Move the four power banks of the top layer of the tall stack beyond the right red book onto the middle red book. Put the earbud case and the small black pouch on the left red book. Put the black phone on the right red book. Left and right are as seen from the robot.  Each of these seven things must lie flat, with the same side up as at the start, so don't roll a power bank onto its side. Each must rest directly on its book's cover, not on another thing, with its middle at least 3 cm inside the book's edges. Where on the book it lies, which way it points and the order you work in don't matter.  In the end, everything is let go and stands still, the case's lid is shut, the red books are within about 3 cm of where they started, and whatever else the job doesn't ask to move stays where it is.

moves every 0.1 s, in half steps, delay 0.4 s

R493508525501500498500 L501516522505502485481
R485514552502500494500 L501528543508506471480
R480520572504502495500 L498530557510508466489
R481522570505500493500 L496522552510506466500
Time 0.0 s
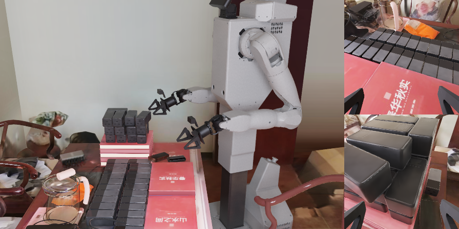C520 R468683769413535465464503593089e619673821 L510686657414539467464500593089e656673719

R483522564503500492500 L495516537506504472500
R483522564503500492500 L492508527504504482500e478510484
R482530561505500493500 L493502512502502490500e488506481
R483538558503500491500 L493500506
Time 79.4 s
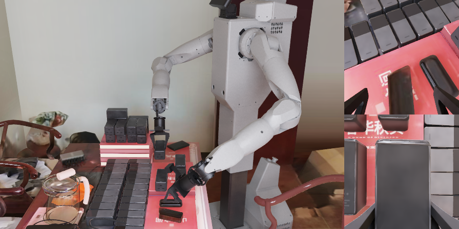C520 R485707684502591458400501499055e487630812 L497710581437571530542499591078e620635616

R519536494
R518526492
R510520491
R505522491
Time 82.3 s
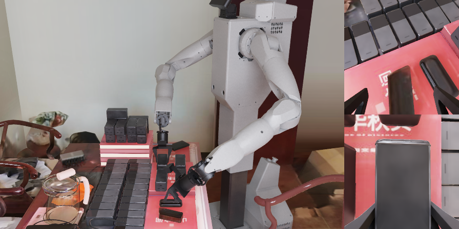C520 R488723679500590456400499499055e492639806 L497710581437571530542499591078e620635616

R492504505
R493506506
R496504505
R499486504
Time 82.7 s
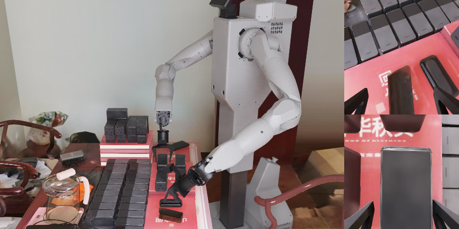C520 R489722678500589455400500499068e492639806 L497710581437571530542499591078e620635616

R499468502
R503448499
R497434497
R494428498
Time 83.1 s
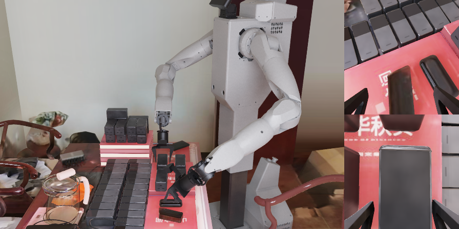C520 R489722678500590456400500499068e492639806 L497710581437571530542499591078e620635616

R496432499
R495436502
R497438501
R497460501e480468503
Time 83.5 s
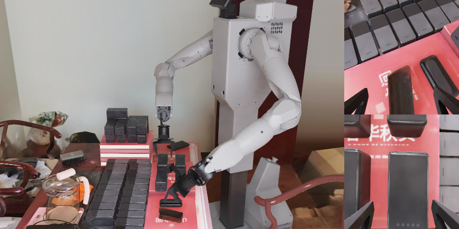C520 R490713678501590456400501499069e491637807 L497710581437571530542499591078e620635616

R497484501e483474500
R494496500
R491492495
hold
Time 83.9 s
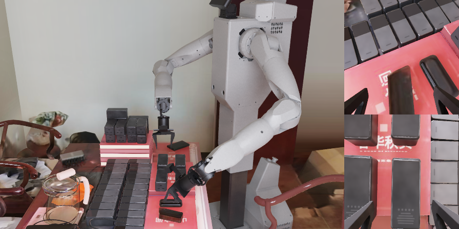C520 R490701678501590456400501499069e489633809 L497710581437571530542499591078e620635616

hold
hold
hold
hold
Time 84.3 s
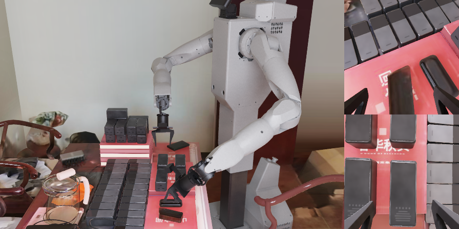C520 R489699678501590456400500499069e486630808 L497710581437571530542499591078e620635616

hold
hold
hold
hold
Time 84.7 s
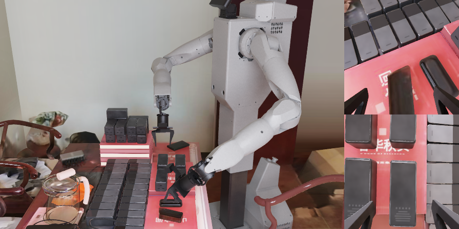C520 R489699678500590456400500499069e486630808 L497710581437571530542499591078e620635616

hold
hold
hold
hold
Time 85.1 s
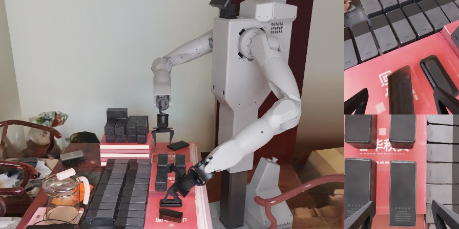C520 R489699678500590455400500499069e486630808 L497710581437571530542499591078e620635616

done
